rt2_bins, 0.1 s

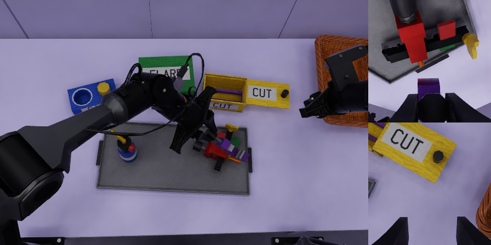R 329 -338 203, 39 13 -91, 38 -93 3, 39. L 272 -91 147, -13 -55 -82, 83 -52 21, 22. Camera -4 -6 855, 39 -4 -92, -1 -100 4

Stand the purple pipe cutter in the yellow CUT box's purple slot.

0 123 137 128 127 125 135 152 128 128 128 128 128 128 255
